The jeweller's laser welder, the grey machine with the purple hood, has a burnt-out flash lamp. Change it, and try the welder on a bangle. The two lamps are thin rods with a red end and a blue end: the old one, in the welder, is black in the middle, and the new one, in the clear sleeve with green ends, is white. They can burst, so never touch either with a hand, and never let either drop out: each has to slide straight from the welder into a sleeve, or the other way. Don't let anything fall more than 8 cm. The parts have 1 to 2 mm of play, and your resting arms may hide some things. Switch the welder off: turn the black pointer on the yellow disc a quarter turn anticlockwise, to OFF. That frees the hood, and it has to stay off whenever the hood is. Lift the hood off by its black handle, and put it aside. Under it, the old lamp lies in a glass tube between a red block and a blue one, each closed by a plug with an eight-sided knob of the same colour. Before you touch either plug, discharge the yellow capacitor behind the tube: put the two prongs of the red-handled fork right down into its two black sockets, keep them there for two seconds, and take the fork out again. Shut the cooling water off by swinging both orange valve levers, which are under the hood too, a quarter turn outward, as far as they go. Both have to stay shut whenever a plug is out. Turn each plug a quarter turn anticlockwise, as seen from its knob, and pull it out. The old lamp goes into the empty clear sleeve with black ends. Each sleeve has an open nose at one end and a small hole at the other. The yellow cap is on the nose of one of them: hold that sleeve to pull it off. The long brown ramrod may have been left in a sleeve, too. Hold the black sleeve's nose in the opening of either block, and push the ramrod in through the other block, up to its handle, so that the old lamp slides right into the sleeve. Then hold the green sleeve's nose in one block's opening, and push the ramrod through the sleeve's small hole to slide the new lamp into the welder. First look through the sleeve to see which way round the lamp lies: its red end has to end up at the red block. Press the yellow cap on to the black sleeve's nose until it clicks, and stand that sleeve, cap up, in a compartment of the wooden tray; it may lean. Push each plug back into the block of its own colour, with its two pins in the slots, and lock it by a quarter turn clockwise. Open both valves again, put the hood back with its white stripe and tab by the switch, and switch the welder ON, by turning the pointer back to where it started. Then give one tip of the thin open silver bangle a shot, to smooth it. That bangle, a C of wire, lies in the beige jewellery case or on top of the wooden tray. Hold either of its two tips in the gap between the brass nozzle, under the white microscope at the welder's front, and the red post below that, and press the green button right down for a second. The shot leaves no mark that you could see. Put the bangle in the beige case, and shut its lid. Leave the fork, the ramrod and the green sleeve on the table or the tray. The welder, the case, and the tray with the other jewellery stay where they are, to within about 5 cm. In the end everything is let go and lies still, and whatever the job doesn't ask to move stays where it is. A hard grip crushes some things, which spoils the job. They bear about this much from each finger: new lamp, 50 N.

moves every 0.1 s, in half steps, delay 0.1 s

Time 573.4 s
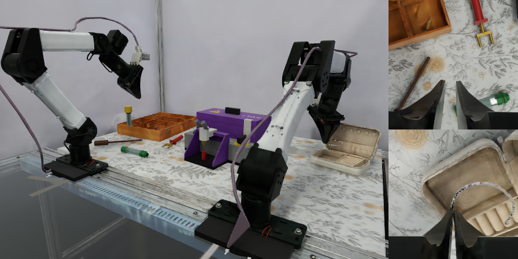C515 R611572468496596529599499516003 L446537511555566551568500426013

R485518500496500509498
R487518501496498509498
R487518501499498508498
R487520501499498508498
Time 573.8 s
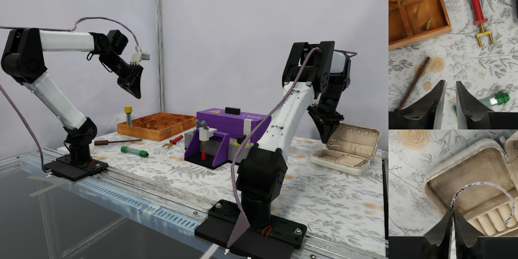C515 R610572468496596528599500515003 L446537511555566551568500426013

R486520498497498507498
R486520498497498507498
R486520498497498507498
R486520498499498508498
R486520498497498507498
R486520498497498507498
R486518498499498508498
R486520498499498508498
R486520498497498507498
R486518498497498507498
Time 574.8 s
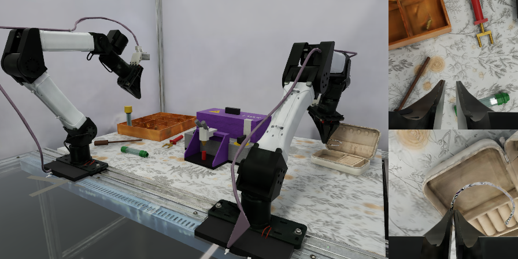C515 R610572468495596528599500515003 L446537511555566551568500426013

R487518499499498508498
R487518499499498508498
R487518499499498508498
R487518499499498508498
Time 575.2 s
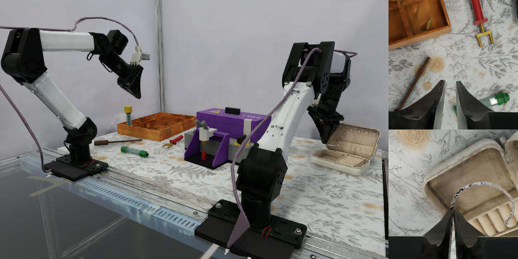C515 R610572468495596528599500515003 L446537511555566551568500426013

R486518498499498508498
R487518499499498508498
R487516499497498507498
R489514500498498505498
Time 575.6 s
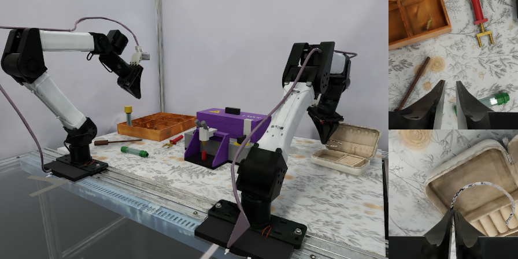C515 R610573468494596528599501515003 L446537511555566551568500426013

R491510500
R493506501
R493504501
R492504503
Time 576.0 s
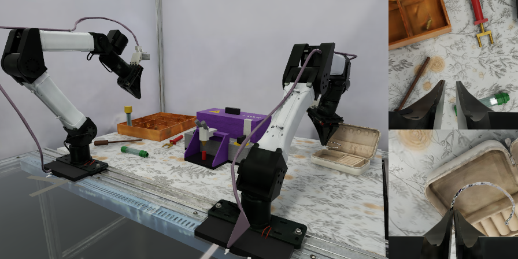C515 R610574468494596527599502515003 L446537511555566551568500426013

R493504501
R493504501
R493504501
R493504501
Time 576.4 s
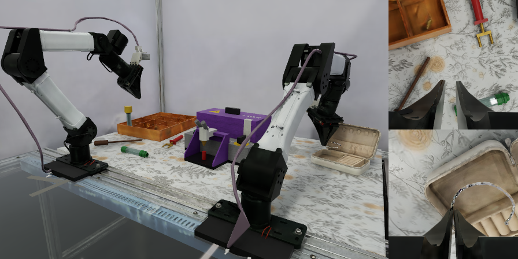C515 R610574468494596527599502515003 L446537511555566551568500426013

R493504501
R493504501
R493504501
R493504501
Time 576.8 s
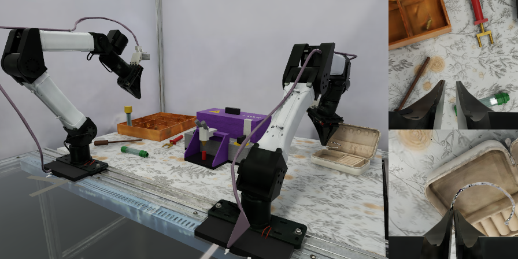C515 R610574468494596527599502515003 L446537511555566551568500426013

R493504501
R493504501
R493504501
R493504501
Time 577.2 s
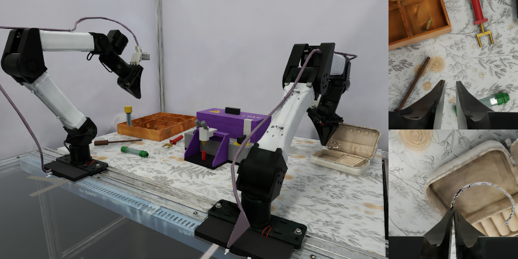C515 R610574468494596527599502515003 L446537511555566551568500426013

R495504502
R495504502
R495510498
R495514496
R494518493499496502498
R498516495
R504510500503494497498
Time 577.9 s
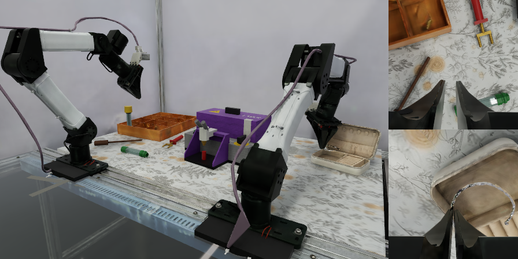C515 R608577466491597524599506515003 L446537511555566551568500426013

R509508504504494495498
R512500508507494494498
R512502508507496494498
R511508505507496494498
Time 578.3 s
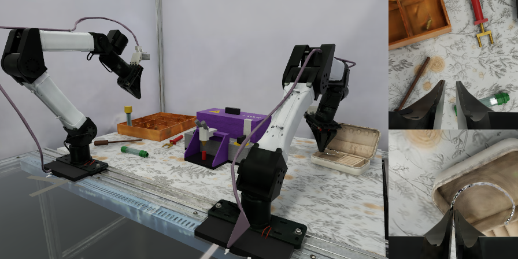C515 R607579466490597523598507516003 L446537511555566551568500426013

R509506504507496494498
R510498507507496494498
R513486510508496493498
R515482511508498493498
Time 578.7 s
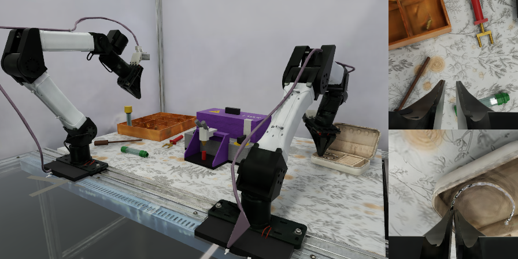C515 R607582465489597522598508517003 L446537511555566551568500426013

R515482511508498493498
R513482510508498493498
R513482510508498493498
R513482510508498493498
R514482508508498493498
R514482508507498494498
R512482508507498494498
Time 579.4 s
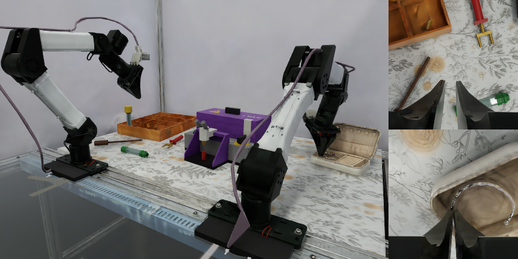C515 R607582466490597523598507517003 L446537511555566551568500426013

R510482507507498494498
R510482507507498494498
R510482507507498494498
R509482504504498495498
R507482503504498495498
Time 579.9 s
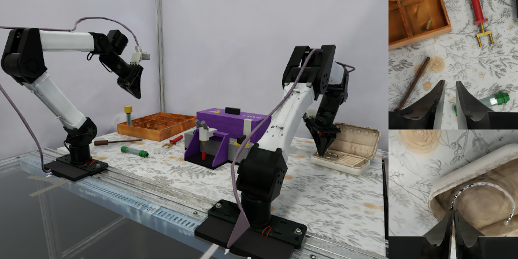C515 R607582466490597524598506517003 L446537511555566551568500426013

R507482503504498495498
R507482503504498495498
R507482503504498495498
R507482503504498495498
R507482503504498495498
R506482505504498495498
R505482504
R505484504
R505484504
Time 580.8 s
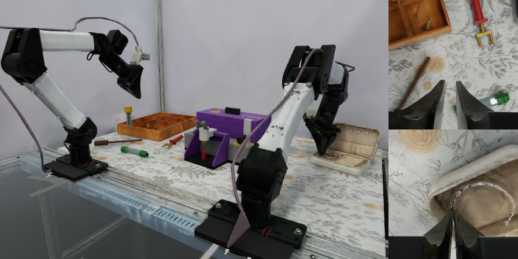C515 R608582466490597524598505518003 L446537511555566551568500426013

R505486504
R504488502
R504488502
R504488502
R503488503
R503488503
R503488503
R504490502
R504490502
R502490501
R501490503
R501490503
R501492503
R502492501
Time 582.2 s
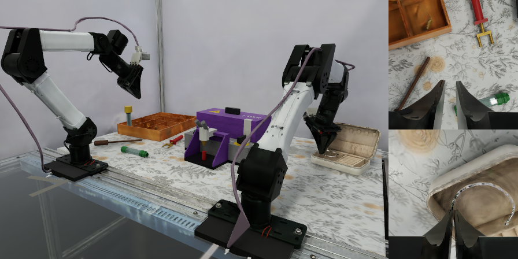C515 R608581467491596525598504519003 L446537511555566551568500426013

R502494501
R502494501
R504500502
R504508502
R504514502
R502520501
R500518500
R502520501
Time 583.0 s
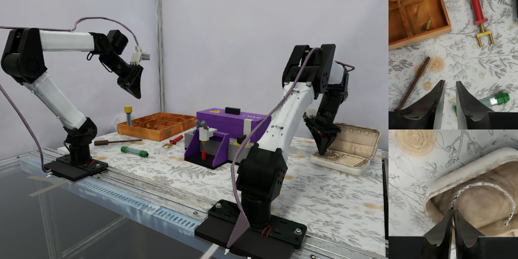C515 R608582467492596526598504519003 L446537511555566551568500426013

R502522501
R502522501
R499522497
R499518497
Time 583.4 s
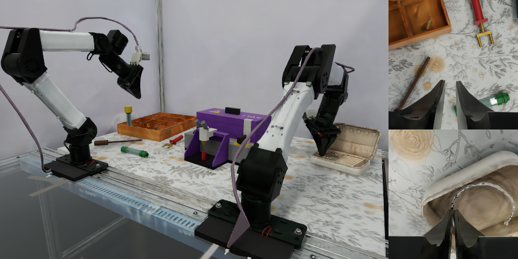C515 R609583468493596526598502519003 L446537511555566551568500426013

R497518497
R497518497
R497516497
R497516497
R495516496497500503514
R495516496497500503510
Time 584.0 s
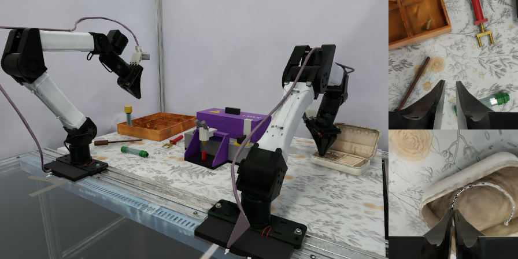C515 R609583468493596527598502519003 L446537511555566551568500426013

R497518497497500503509
R498518495
R498516495
R495516496
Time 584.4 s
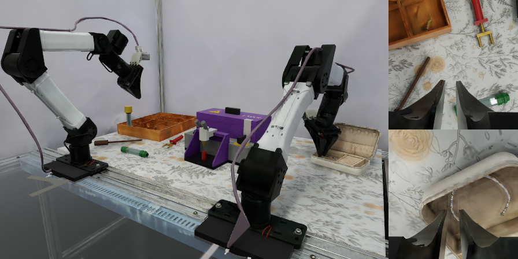C515 R609583468493596527598502519013 L446537511555566551568500426013

R495516496
R495516496
R498518495
R497516497
R495516496
R495516496
R497516497
R497516497
R497516497
R497516497
R497516497
R497516497
R497516497
R495494496
R496470494
R496448494
R498428495
R498436495
R494452489497500503500
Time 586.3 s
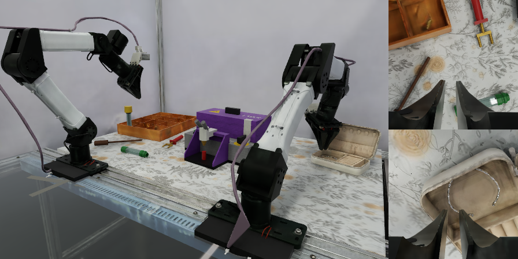C515 R610576469494596528598500519013 L446537511555566551568500426013

R490474484495498502506
R490484482493498501506
R495482487495498498506
R497478488
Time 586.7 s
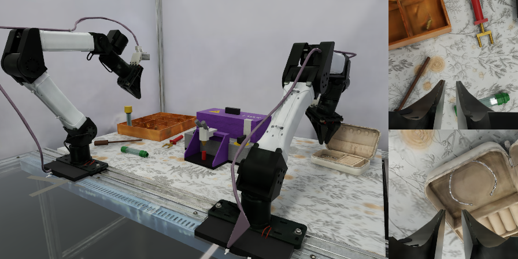C515 R610572468494596528598501519018 L446537511555566551568500426013

R501476487498498495500
R504472486499496493500
R506470487498496490500
R503466488498496490500
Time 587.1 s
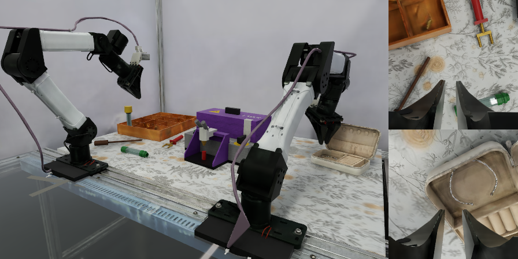C515 R610573468493596527598501521019 L446537511555566551568500426013

R511446481501492478518
R518424475501486468518
R532406477505480456531
R551394490510476445519
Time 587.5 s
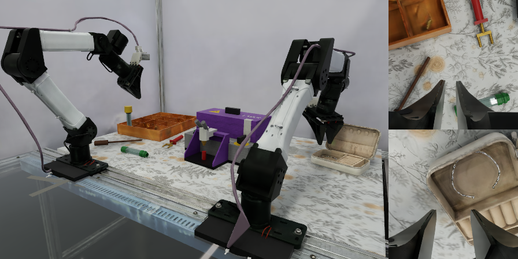C515 R609570465496597526597497525039 L446537511555566551568500426013

R567406502509474441530
R575426508505474441518
R589444521500472441525
R600454532500472441513
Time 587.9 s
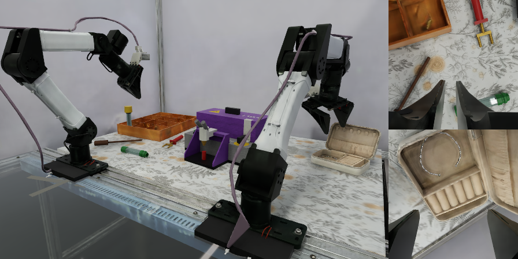C515 R617559465514594531590475536072 L446537511555566551568500426013

R601460539501476445517
R597468542502480452508
R590476543501484459506
R578488537500488467500
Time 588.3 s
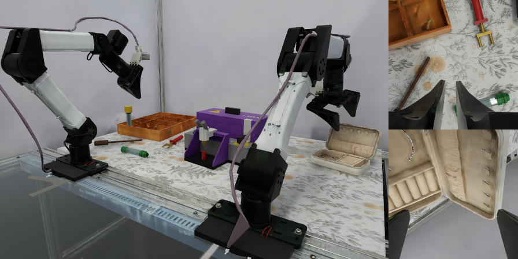C515 R627556470529589535577457547090 L446537511555566551568500426013

R562492528499492473500
R554492522499494478500
R548492515498494479500
R546492514499496482500
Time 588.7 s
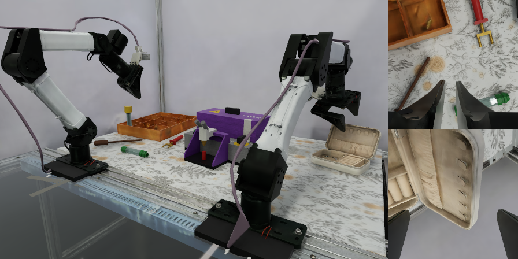C515 R633557474534587536570451552090 L446537511555566551568500426013

R543496511498496484500
R543498511498498486500
R542498508498498486500
R541498506499500487500
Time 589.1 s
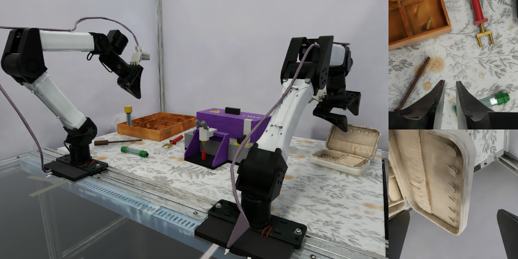C515 R635558477535586537565449556090 L446537511555566551568500426013

R536498499499502488500
R532494497500504489500
R532492497500506489500
R529490498500506491500
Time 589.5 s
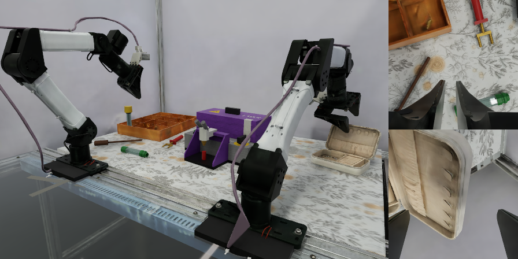C515 R636559477535586537564449558090 L446537511555566551568500426013

R530492496501506492500
R528492495501506492500
R524496491499506493500
R522496490499506493500
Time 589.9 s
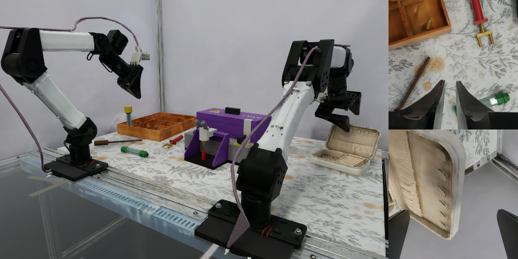C515 R637558478536585538563448558090 L446537511555566551568500426013

R521496492499506493500
R521496492499506493500
R521496492499506493500
R521496492499506493500
R521496492499506493500
R520496494501506494500
R518498495500504496500
R512498499
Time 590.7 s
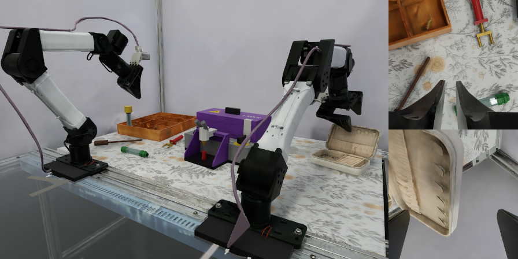C515 R639558477538585537563447557090 L446537511555566551568500426013

R508500501
R505498502
R503496503
R504496502
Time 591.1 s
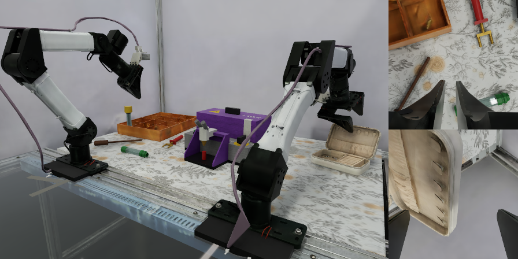C515 R640558477539585536563447557090 L446537511555566551568500426013

R504496502
R504496502
R503494503
R504496502
R502496501
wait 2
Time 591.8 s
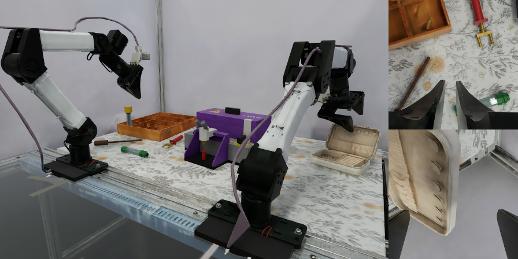C515 R640558477539585536563447557090 L446537511555566551568500426013

R502510501
R502524501
R500536500
R499546497
R500538500
R503524503504500495500
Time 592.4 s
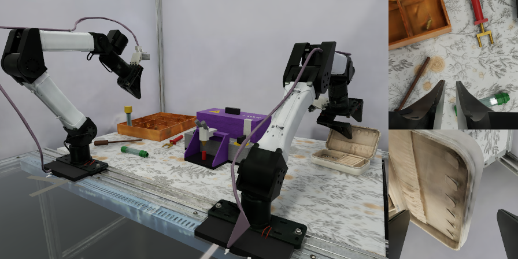C515 R640565476538586534564449558090 L446537511555566551568500426013

R503516503506500496500
R502514501506500496500
R500502500507500494500
R498494499507500494500
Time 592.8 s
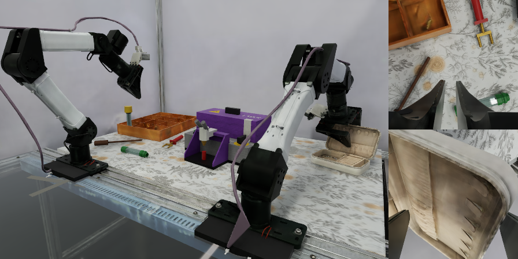C515 R639573476537586534564450558090 L446537511555566551568500426013

R496484498507500494500
R495474496507500494500
R489470491506500496500
R484470486
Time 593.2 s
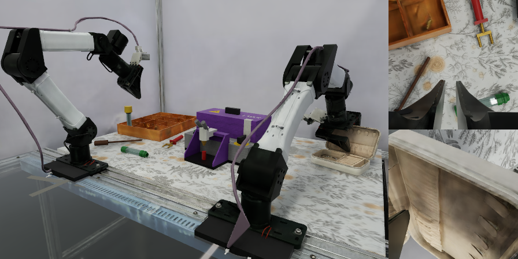C515 R640576476539585535563448557091 L446537511555566551568500426013

R480464482
R477460479
R475458478
R473456477
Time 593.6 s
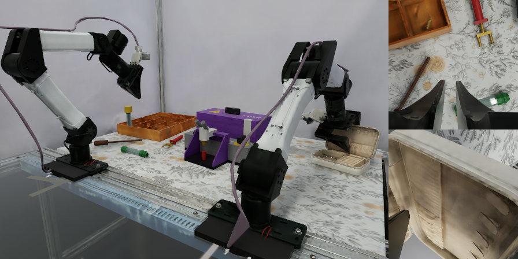C515 R638575475540584536562446557091 L446537511555566551568500426013

R472456479
R472454479
R474454480
R472454479
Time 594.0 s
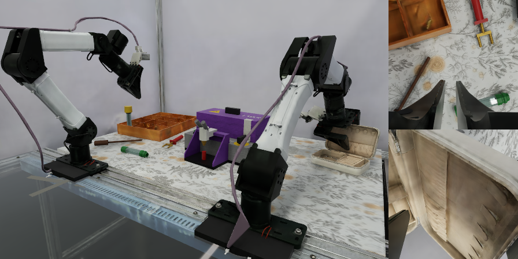C515 R636573473539585536563447557091 L446537511555566551568500426013

R470460478
R470466478
R473470481
R474474484
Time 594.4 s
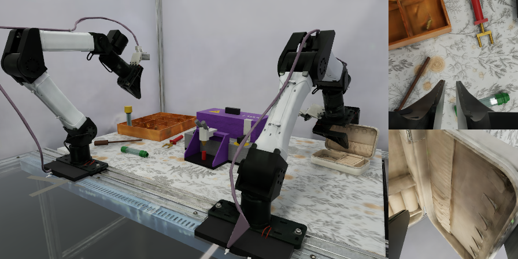C515 R634570470539585536563447557091 L446537511555566551568500426013

R474476484
R472476483
R473478486
R478480490
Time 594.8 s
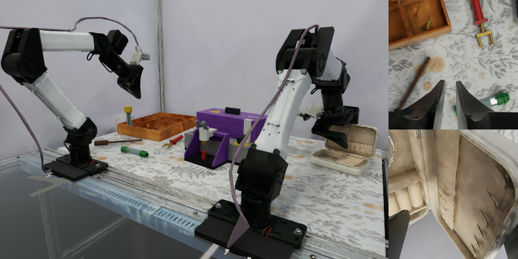C515 R632570468540584536562446557091 L446537511555566551568500426013

R483480494
R483480494
R483480494
R483480494
R483480494
R483480494
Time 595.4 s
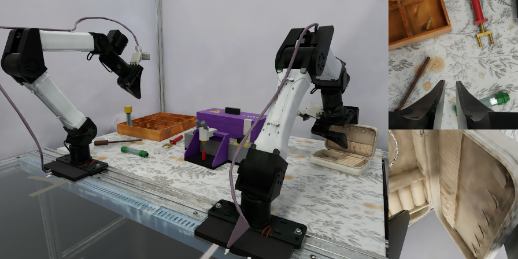C515 R632570468540584536562446557091 L446537511555566551568500426013

R485480495
R490484498
R494492499
R496502500
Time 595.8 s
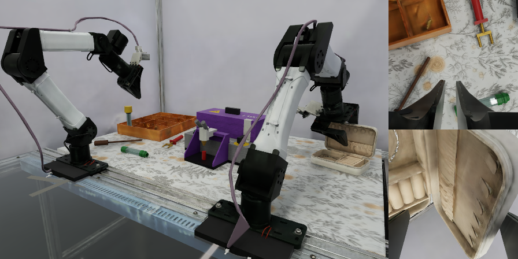C515 R631567467540584537562445556091 L446537511555566551568500426013

R496508500
R496508500
R497508501
R497508501
R497508501
R497508501
R497508501
R497508501
R484506491491502509500
R472504479486500516500
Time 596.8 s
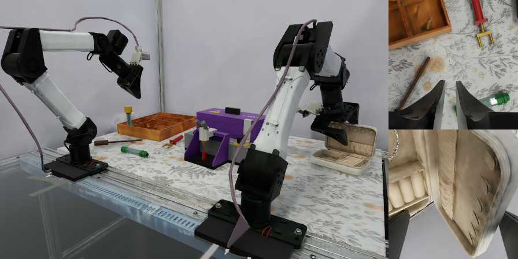C515 R631566467540584537563446556091 L446537511555566551568500426013

R463502470482500520500
R457500465479500523500
R446502458478500525500
R441504451476500529500
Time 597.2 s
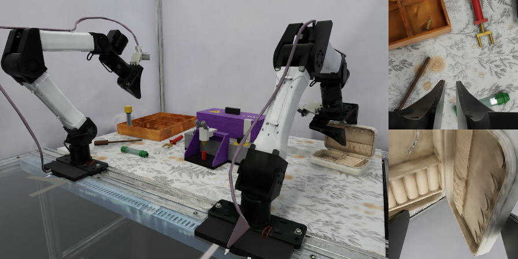C515 R627566463535589531566454559091 L446537511555566551568500426013

R435508449476500529500
R435508449476498529500
R444506459482498525500
R453506468486498520500
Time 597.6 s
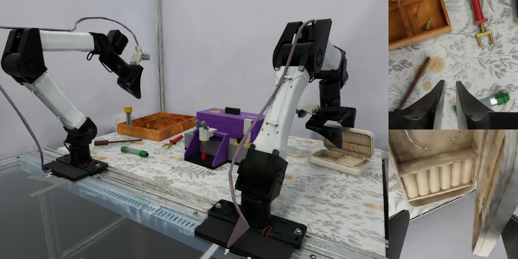C515 R621568456525594521571467563091 L446537511555566551568500426013

R455512473490498517500
R455520473493498515500
R451532471494498513500
R451540471495498511500
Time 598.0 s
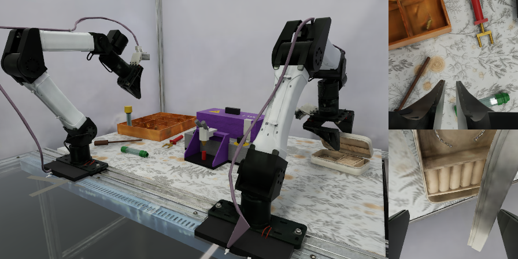C515 R616569452520597516572474564091 L446537511555566551568500426013

R462540483499498508500
R475536493
R485526504505498502500
R490522508506498501500
